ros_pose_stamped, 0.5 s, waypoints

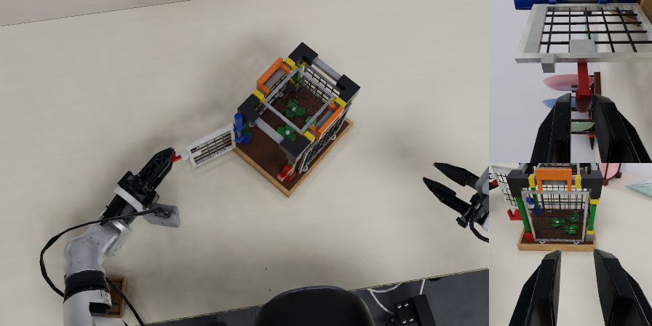R 268 -237 176, 69 67 -29, 70 -71 1, 25. L 362 165 86, 74 -68 1, 0 -2 -100, 16. Camera 81 62 938, 29 -2 -96, -8 -100 0
right_pose: {position: {x: 0.2681, y: -0.2370, z: 0.1760}, orientation: {x: -0.743, y: -0.305, z: -0.553, w: 0.222}}
right_gripper: {position: 0.0247}
left_pose: {position: {x: 0.3621, y: 0.1648, z: 0.0860}, orientation: {x: -0.287, y: 0.641, z: -0.653, w: 0.282}}
left_gripper: {position: 0.0162}

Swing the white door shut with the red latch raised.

right_pose: {position: {x: 0.2681, y: -0.2370, z: 0.1760}, orientation: {x: -0.743, y: -0.305, z: -0.552, w: 0.222}}
right_gripper: {position: 0.0253}
left_pose: {position: {x: 0.3605, y: 0.1624, z: 0.0852}, orientation: {x: -0.284, y: 0.645, z: -0.652, w: 0.280}}
left_gripper: {position: 0.0019}
